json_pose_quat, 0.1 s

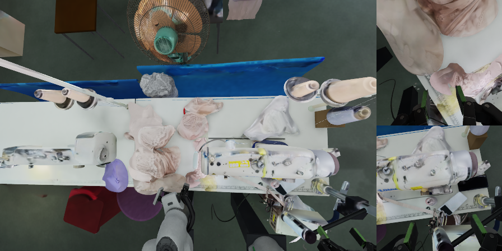R 348 -308 385, 47 -2 -88, -1 -100 1, 87. L 344 180 105, 16 -5 -99, 94 -31 17, 48. Camera 635 86 902, 5 10 -99, 0 -100 -10
{"right": {"position": [0.348, -0.308, 0.385], "rotation": [0.008, 0.971, -0.004, 0.241], "gripper": 0.087}, "left": {"position": [0.344, 0.180, 0.105], "rotation": [0.066, 0.806, 0.586, 0.053], "gripper": 0.048}}

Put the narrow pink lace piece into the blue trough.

{"left": {"position": [0.342, 0.172, 0.087], "rotation": [0.065, 0.777, 0.625, 0.044], "gripper": 0.041}}
